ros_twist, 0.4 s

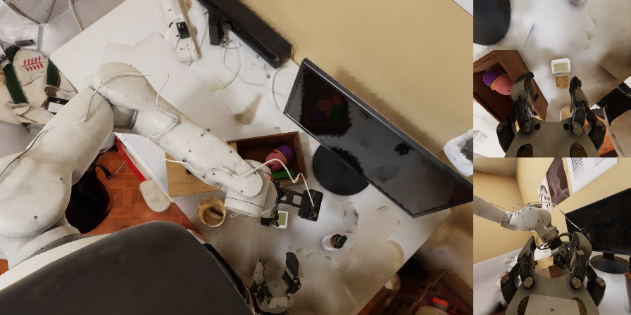R 271 -51 240, 52 64 56, 85 -48 -24, 70. L 367 38 81, 26 -24 -94, -79 -61 -6, 65. Camera 200 -2 1041, 17 22 -96, 79 -61 0

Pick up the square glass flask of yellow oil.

right_twist: {linear: {x: 0.000, y: 0.000, z: 0.000}, angular: {x: 0.00, y: 0.00, z: 0.00}}
right_gripper: {position: 0.071}
left_twist: {linear: {x: -0.007, y: -0.014, z: -0.014}, angular: {x: -0.03, y: 0.05, z: 0.11}}
left_gripper: {position: 0.065}
